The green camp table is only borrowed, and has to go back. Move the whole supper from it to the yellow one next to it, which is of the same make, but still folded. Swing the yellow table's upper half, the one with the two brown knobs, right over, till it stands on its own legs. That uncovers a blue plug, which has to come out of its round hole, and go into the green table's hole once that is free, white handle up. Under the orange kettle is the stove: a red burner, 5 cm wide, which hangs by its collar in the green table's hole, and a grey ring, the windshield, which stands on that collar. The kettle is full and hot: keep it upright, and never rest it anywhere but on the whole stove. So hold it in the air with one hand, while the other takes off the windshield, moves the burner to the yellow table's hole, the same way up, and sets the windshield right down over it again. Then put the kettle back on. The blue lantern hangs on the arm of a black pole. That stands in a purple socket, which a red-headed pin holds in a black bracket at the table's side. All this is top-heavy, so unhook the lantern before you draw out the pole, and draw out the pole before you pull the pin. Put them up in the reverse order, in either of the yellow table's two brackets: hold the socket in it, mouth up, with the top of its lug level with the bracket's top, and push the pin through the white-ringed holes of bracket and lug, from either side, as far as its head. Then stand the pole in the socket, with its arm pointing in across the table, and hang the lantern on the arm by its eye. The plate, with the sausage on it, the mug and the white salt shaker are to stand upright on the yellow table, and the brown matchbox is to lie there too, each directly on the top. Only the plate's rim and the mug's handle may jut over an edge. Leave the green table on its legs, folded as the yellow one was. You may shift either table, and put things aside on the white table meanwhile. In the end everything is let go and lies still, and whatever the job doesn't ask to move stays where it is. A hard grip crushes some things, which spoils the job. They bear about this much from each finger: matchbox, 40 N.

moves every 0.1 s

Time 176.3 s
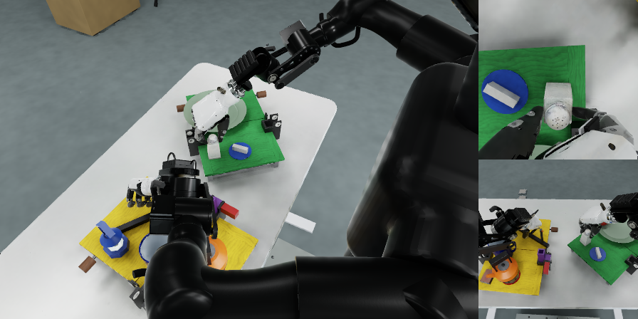C551 R478659396502600491402500481029e563579417 L445670346488598484454508588014e480591275

R501502498
R501502498
R501502499
R501502499
R501502498
R501502498
R501502498 L500491501
R502502499 L499481502
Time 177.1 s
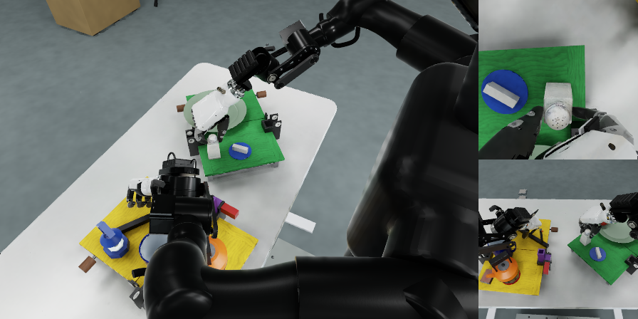C551 R478659396502600491402500481029e563579417 L445669346489598484453509588014e480590274

R502502499 L499468508504500497491
R501502499 L501463510507499493491
R501502499 L505463512514497485491
R502502499 L510464514519495478491
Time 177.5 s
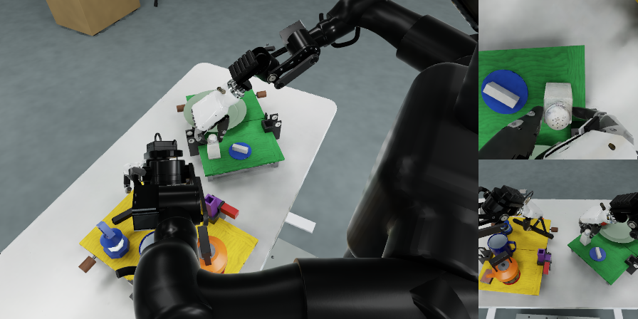C551 R478659396502600491402500481029e563579417 L449656351507600498453505588014e479585270

R502491498 L509464509521493477491
R502480498 L510465506522492477491
R507473485500495501490 L511467501521491477491
R514473471501491502490 L511468498520490477491
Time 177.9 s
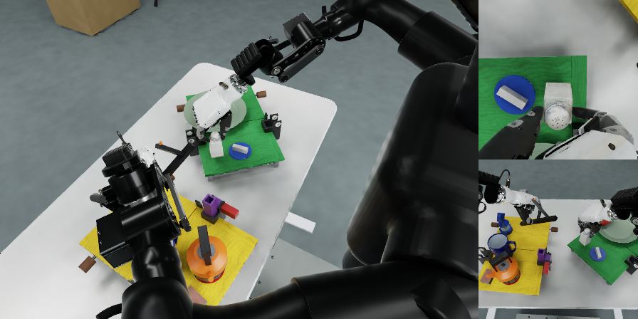C551 R481653391503600491403501477029e565575418 L455641354539587531443497582014e480585259

R522479454500487501490 L513468496521490477491
R526484445500484501490 L513468494521490477491
R527488440500481500490 L514469494520490477491
R526488439501480500490 L514470495520490477491
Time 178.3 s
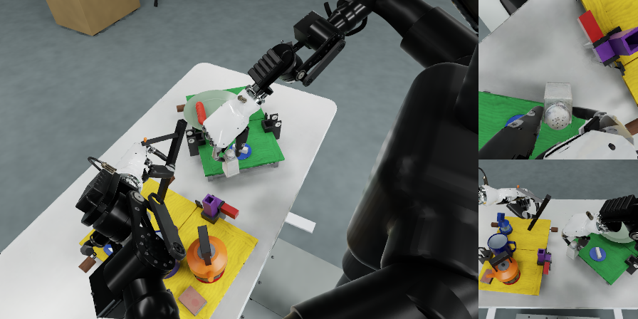C551 R492647369505600491411501455029e565570417 L461627353558555560430496571014e483588248

R523490436501479501490 L516472496520490478491
R522493435500477501490 L516473498520490479491
R515500436500476500490 L513481500514494485491
R508505435500476500490 L509488500509496490491
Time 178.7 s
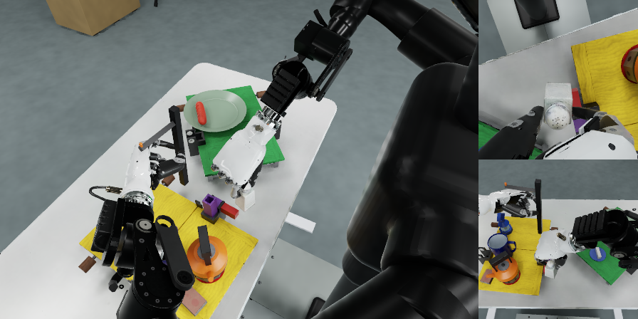C551 R500646343507600494430501429029e558569410 L467617353560522577421500562014e487591241

R497513445500479500490 L504492501505498495491
R491519455500482500490 L502497500
R492525474500490500490 L500497500
R498527486500496500490 L500497500
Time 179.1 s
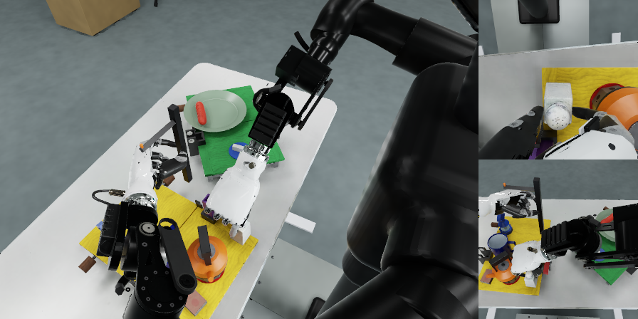C551 R497654329507600496446501416029e548574400 L468616353560519578421500561014e487591240

R501521495 L500497500
R501513497 L500497500
R499506499499500500519
R499501499500500500519
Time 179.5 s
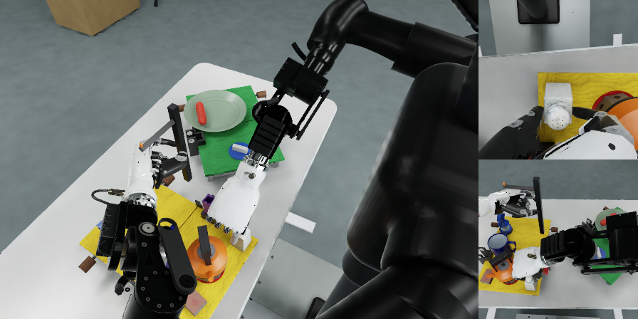C551 R497659328508600496446500416032e547577399 L468616353560518578421500561014e487591240

R499499500500500500515
R500499500500500500505
hold
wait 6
R500490499
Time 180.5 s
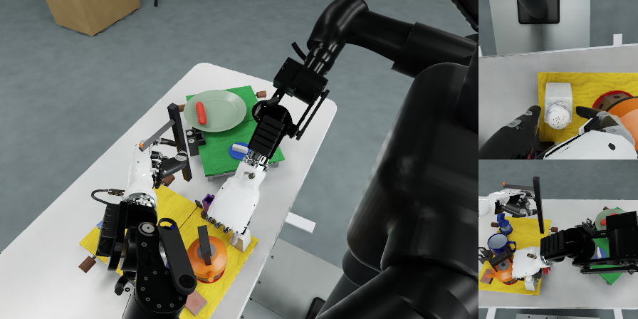C551 R497658328508600495446500416037e547577399 L468616353560518578421500561014e487591240

R500479499
R500472510499502501500
R500471520499505502500
R500481542497511505493
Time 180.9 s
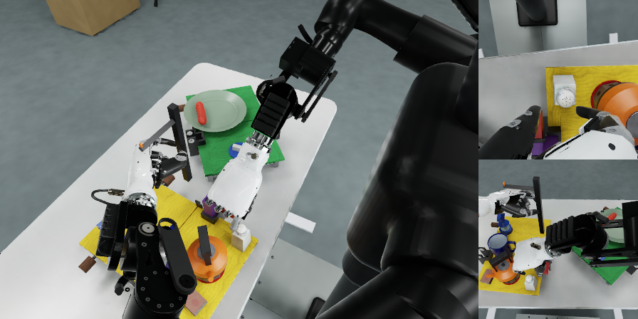C551 R498648332505600493442497418037e552572405 L468616353560518578421500561014e487591240

R501492559496515508493
R503501569495518508487
R504503567494519508488
R505506568494519507500 L507502495
